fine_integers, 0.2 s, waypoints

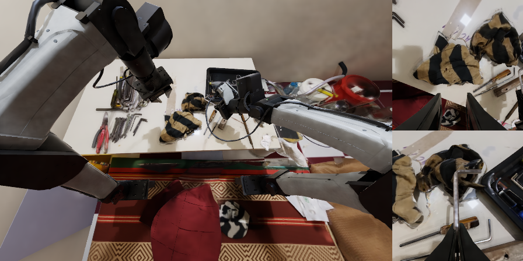R 352 -113 115, 47 50 -73, 73 -69 0, 4. L 323 113 230, 17 -6 -98, 53 -84 14, 30. Camera 55 4 562, 37 -3 -93, -3 -100 1
35177,-11265,11506,-24584,-10614,-9746,444,32312,11289,23047,29036,8553,2253,2958

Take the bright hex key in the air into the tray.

41901,-14464,13071,-22502,-13660,-8926,0,31062,19702,25160,30819,3139,3893,2998
